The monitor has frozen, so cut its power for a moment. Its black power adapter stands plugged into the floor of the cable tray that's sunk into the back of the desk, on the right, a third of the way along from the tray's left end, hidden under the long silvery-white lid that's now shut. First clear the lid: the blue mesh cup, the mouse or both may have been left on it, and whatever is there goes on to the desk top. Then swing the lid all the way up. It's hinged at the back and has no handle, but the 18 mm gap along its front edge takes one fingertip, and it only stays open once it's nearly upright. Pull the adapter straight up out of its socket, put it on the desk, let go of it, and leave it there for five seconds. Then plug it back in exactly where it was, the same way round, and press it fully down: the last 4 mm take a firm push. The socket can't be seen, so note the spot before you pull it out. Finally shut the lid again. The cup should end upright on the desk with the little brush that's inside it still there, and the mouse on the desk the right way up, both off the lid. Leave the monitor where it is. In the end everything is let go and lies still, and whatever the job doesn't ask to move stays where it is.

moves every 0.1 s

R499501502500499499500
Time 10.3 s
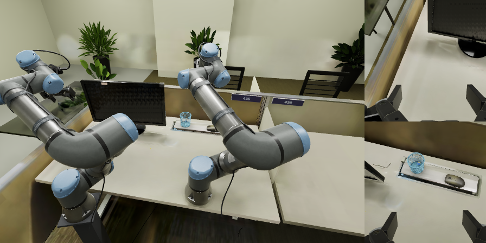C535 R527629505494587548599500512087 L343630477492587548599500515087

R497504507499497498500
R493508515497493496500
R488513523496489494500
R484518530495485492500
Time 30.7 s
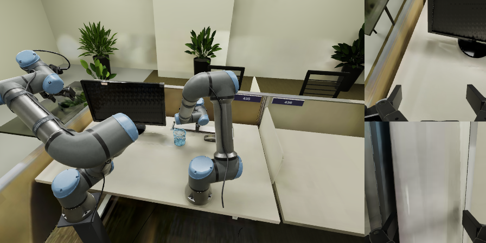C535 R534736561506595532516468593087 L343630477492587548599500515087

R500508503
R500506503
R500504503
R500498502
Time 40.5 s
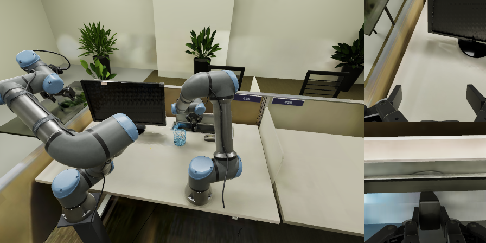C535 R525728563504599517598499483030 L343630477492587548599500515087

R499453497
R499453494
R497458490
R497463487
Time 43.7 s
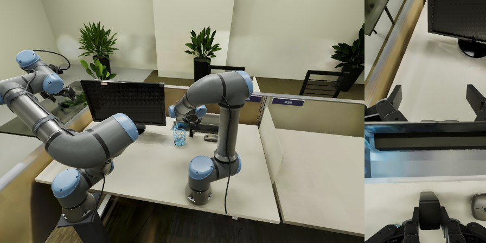C535 R519715534503598517598500483030 L343630477492587548599500515087

R500501500500500500530
R500501500500500500530
R500501500500500500525
R500501499500500500512
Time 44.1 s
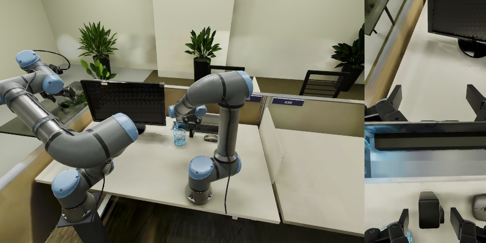C535 R519715534503598517598500483060 L343630477492587548599500515087

hold
hold
hold
hold
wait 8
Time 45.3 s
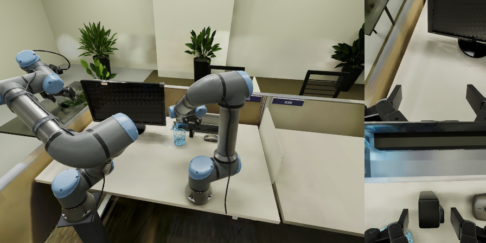C535 R519715534503598517598500483060 L343630477492587548599500515087

hold
hold
hold
hold
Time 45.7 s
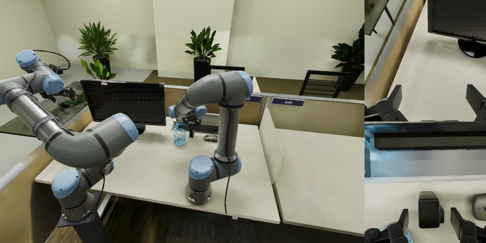C535 R519715534503598517598500483060 L343630477492587548599500515087

hold
hold
hold
hold
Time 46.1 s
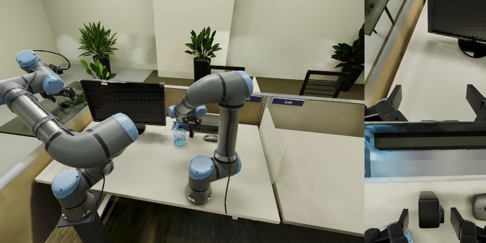C535 R519715534503598517598500483060 L343630477492587548599500515087

hold
hold
hold
hold
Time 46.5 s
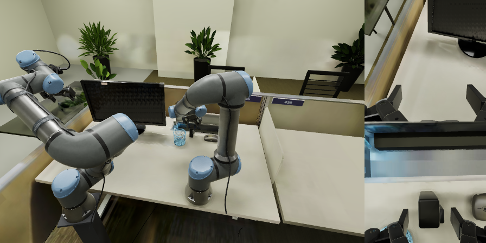C535 R519715534503598517598500483060 L343630477492587548599500515087

hold
hold
hold
hold
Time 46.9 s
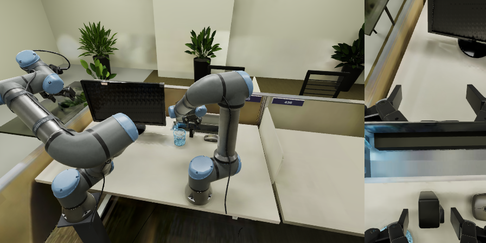C535 R519715534503598517598500483060 L343630477492587548599500515087

hold
hold
hold
hold
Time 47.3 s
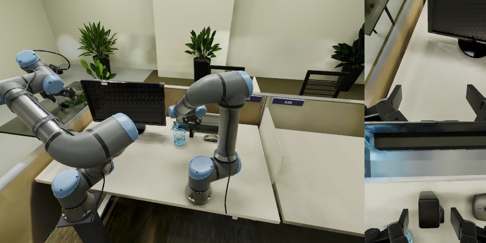C535 R519715534503598517598500483060 L343630477492587548599500515087

hold
hold
hold
hold
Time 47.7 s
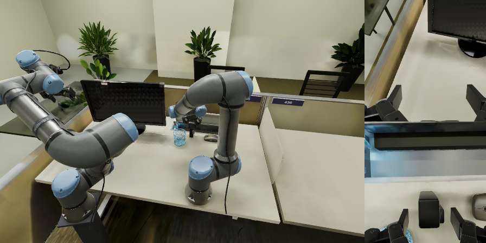C535 R519715534503598517598500483060 L343630477492587548599500515087

hold
hold
hold
hold
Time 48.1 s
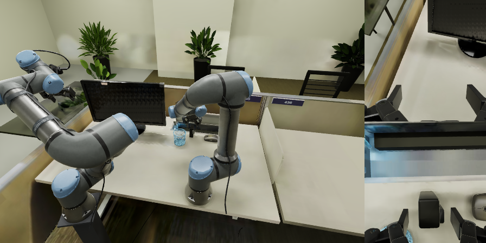C535 R519715534503598517598500483060 L343630477492587548599500515087

hold
hold
hold
hold
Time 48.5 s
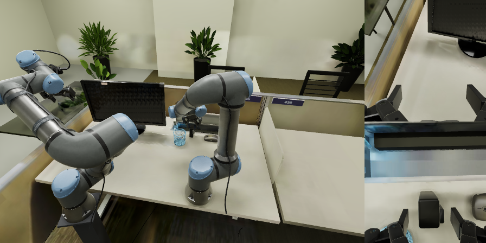C535 R519715534503598517598500483060 L343630477492587548599500515087

hold
hold
hold
hold
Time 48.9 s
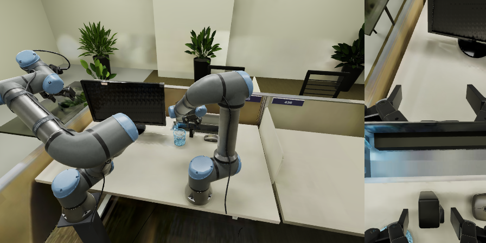C535 R519715534503598517598500483060 L343630477492587548599500515087

hold
hold
hold
hold
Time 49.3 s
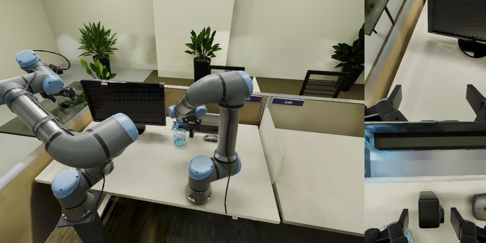C535 R519715534503598517598500483060 L343630477492587548599500515087

hold
hold
hold
hold
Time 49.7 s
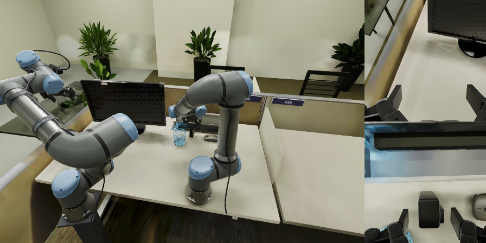C535 R519715534503598517598500483060 L343630477492587548599500515087

hold
hold
hold
hold
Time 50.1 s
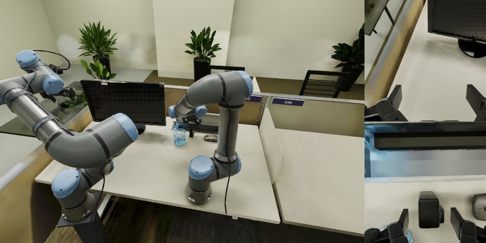C535 R519715534503598517598500483060 L343630477492587548599500515087

hold
R500500500500500500460
R500500500500500500460
R500500500500500500460
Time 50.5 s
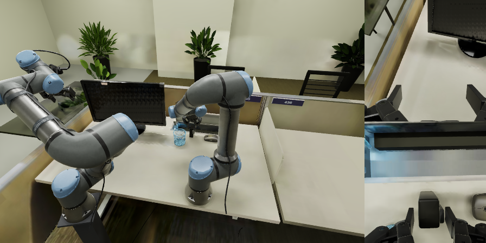C535 R519715534503598517598500483045 L343630477492587548599500515087

R500500500500500500460
R500500500500500500470
R500500500500500500470
R500500500500500500470
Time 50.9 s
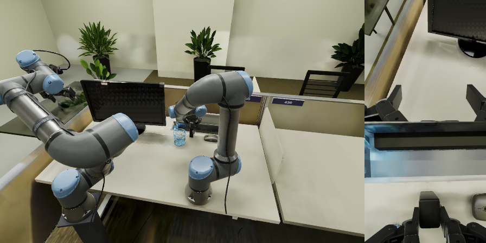C535 R519715534503598517598500483030 L343630477492587548599500515087

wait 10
R500493502
R501487504
R501480508
R502480511
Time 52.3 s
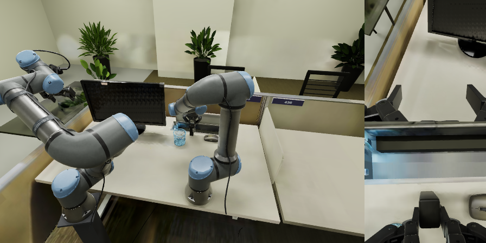C535 R520711535504598517598499483030 L343630477492587548599500515087

R501486508
R501493504
hold
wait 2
R502500515
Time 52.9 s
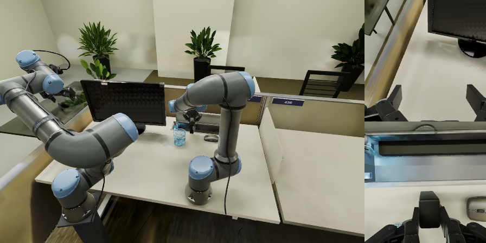C535 R520708537503598517598500483030 L343630477492587548599500515087

R506503546
R512508574
R514511569
R509508537
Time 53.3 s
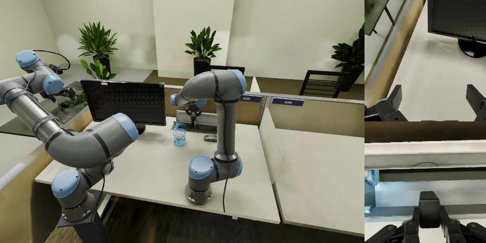C535 R524710558503598517598500483030 L343630477492587548599500515087

R503504510
hold
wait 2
R500505501
R500509502
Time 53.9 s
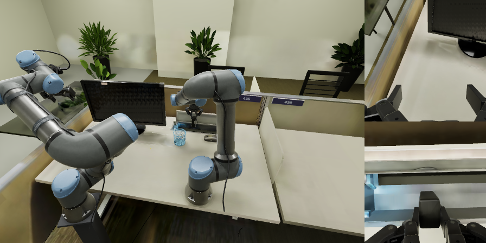C535 R524712560503598517598500483030 L343630477492587548599500515087

R500513503
R501515503
R501516503
R501516503
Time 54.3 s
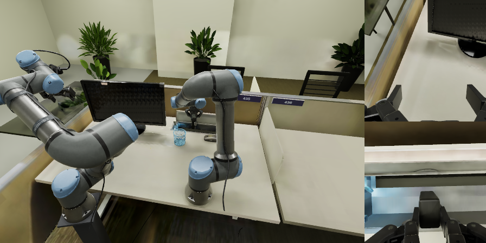C535 R524716561503598517598500483030 L343630477492587548599500515087

R501516502
R501516501
R501517501
R501517501
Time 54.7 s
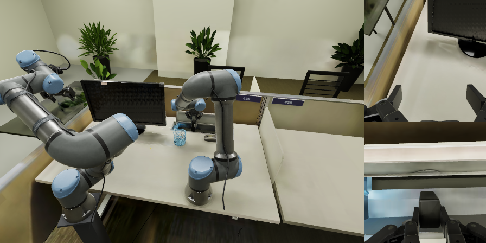C535 R524722562503598517598500483030 L343630477492587548599500515087

R501517501
R501516500
R500511500
R500510500
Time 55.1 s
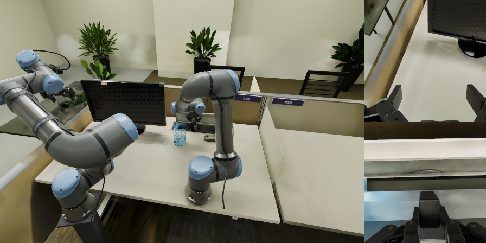C535 R524727562503598517598500483030 L343630477492587548599500515087

R500510500
R500511500
R500510499
R500509499
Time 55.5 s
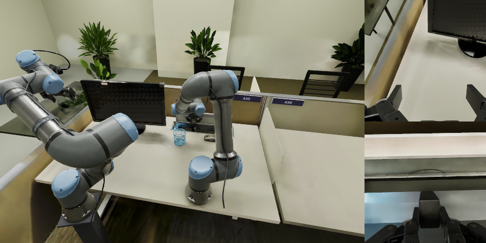C535 R524730562503598517598500483030 L343630477492587548599500515087

R501509499
R501507500
R500507500
R500507500
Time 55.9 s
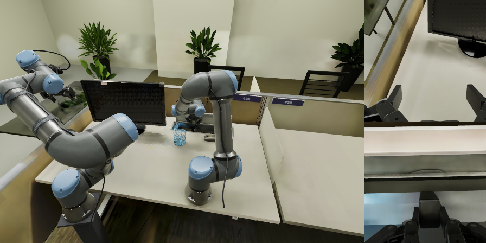C535 R525732562503598517598500483030 L343630477492587548599500515087

R500507500
R500506500
R500505500
R501505500
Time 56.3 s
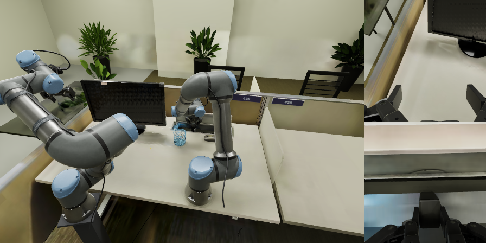C535 R524734562503598517598500483030 L343630477492587548599500515087

R501505500
R501505500
R500504499
R500503499
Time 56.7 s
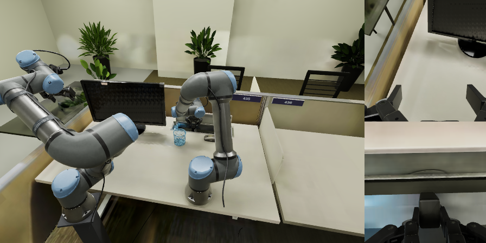C535 R525735563503598517598500483030 L343630477492587548599500515087

R500503499
R500503499
R500504499
R500504500
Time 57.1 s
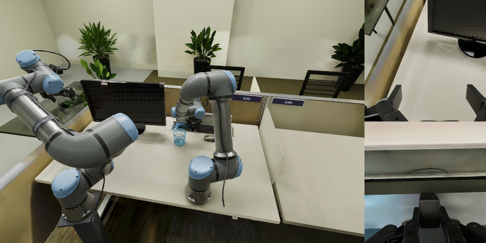C535 R525736562503598517598500483030 L343630477492587548599500515087

R500504500
R500504499
R500504499
R500503499
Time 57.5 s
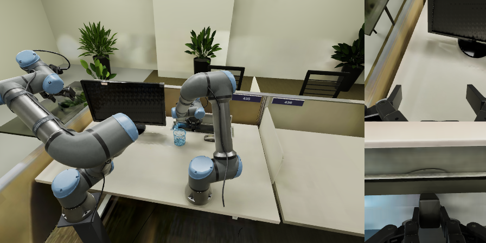C535 R525737562503598517598500483030 L343630477492587548599500515087

R500503499
R500503499
R500503500
R500502500
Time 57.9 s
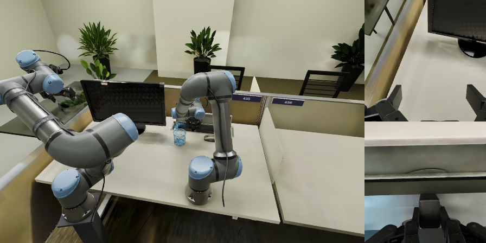C535 R525737563503598518598500483030 L343630477492587548599500515087

R500502499
R500502499
R500502499
R500502499
R500502499
R500502499
R500502499
R500502499500500500516
R500502499500500500516
R500501499500500500516
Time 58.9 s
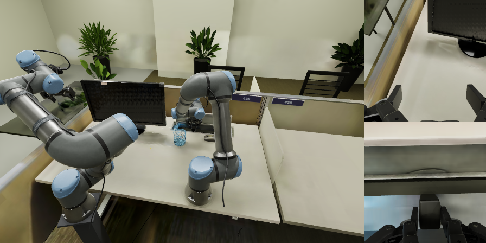C535 R525738563503598518598500483039 L343630477492587548599500515087

R500501499499500500512
R500490499
R500479500500499500500
R500461501501494500494
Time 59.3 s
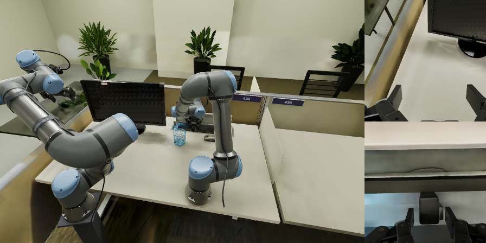C535 R525734562503599517599500484046 L343630477492587548599500515087

R500451501501488500494
R500442501500483500488
R500440501500482500492
R500444501500483500488
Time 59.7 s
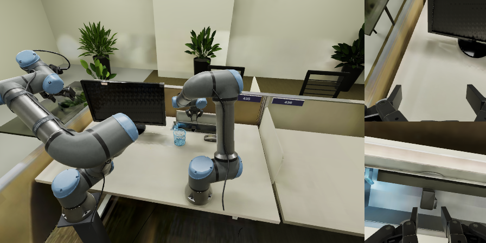C535 R525714562500599517600499503034 L343630477492587548599500515087

R500450501501485501494
R500470501501491501495
R500486501501496500500
hold
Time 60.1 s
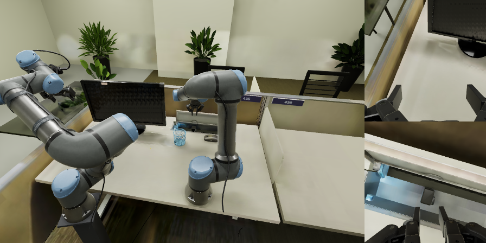C535 R524704562498598518599500514028 L343630477492587548599500515087

hold
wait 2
R501499500500499500500
R501500502500496499500
R503500504501492498500
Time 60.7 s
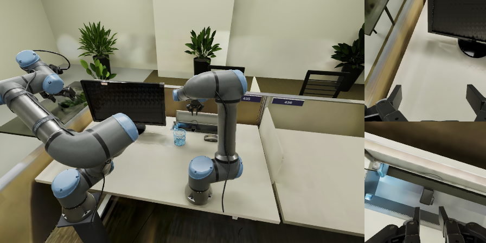C535 R525704563498598518599499517028 L343630477492587548599500515087

R504500506502488497500
R506501508503485496500
R507502509503481495500
R508502510503479494500
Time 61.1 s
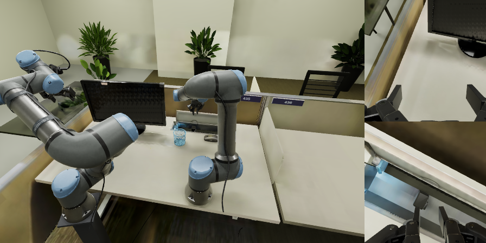C535 R527704565499598521593493536028 L343630477492587548599500515087

R508501511503476493500
R509500513503475493500
R509501514504473492500
R510501514504473491500
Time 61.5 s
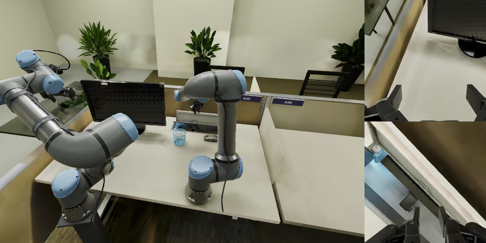C535 R530704570501597525576483563028 L343630477492587548599500515087

R510501513504473491500
R511501512503474490500
R510500512503474491500
R509500512502476490500
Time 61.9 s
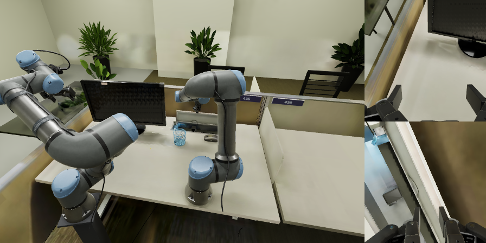C535 R533704574503595530549473583028 L343630477492587548599500515087

R509501511502477491500
R508500510502480492500
R507501508502482493500
R506501506501486494500
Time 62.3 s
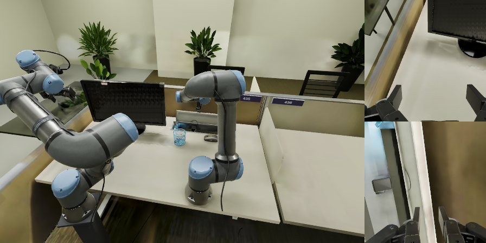C535 R536704577505594533524467591028 L343630477492587548599500515087

R505501505501489495500
R503501503500494497500
R501501502
hold
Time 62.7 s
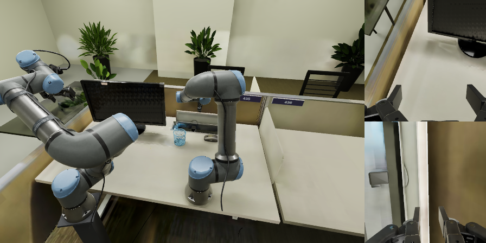C535 R537704578506594534516466593028 L343630477492587548599500515087

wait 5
R500504500
R500508501
R500513501
R501516500
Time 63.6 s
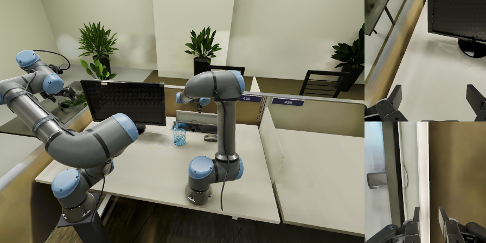C535 R537707579506594534516466593028 L343630477492587548599500515087

R501517499
R501517499
R500514496
R499513493
